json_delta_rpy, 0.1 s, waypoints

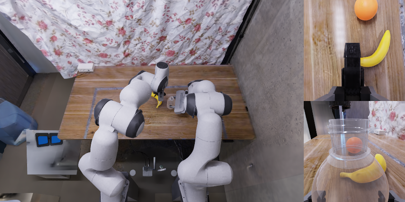R 570 -149 64, 16 91 -38, 99 -17 -1, 58. L 566 -63 210, 0 1 -100, 100 -7 0, 16. Camera -154 -18 1248, 53 2 -85, -1 -100 -2

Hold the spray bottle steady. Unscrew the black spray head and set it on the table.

{"right": {"position": {"x": -0.1, "y": 0.0, "z": 0.0}, "rotation": {"roll": -0.2, "pitch": 0.0, "yaw": 0.0}, "grip": 0.23}, "left": {"position": {"x": -4.6, "y": 50.0, "z": -10.0}, "rotation": {"roll": -0.4, "pitch": -0.1, "yaw": 1.8}, "grip": 0.00}}
